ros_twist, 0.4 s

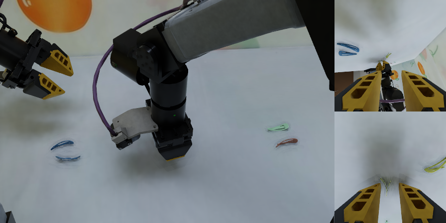R 243 8 22, 1 1 -100, 97 24 1, 32. L 352 202 97, -5 -73 -68, 92 -30 25, 35. Camera -113 36 530, 65 -5 -76, -7 -100 0

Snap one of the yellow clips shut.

right_twist: {linear: {x: 0.000, y: -0.001, z: -0.001}, angular: {x: 0.00, y: 0.00, z: 0.00}}
right_gripper: {position: 0.022}
left_twist: {linear: {x: 0.000, y: 0.000, z: 0.000}, angular: {x: 0.00, y: 0.00, z: 0.00}}
left_gripper: {position: 0.036}
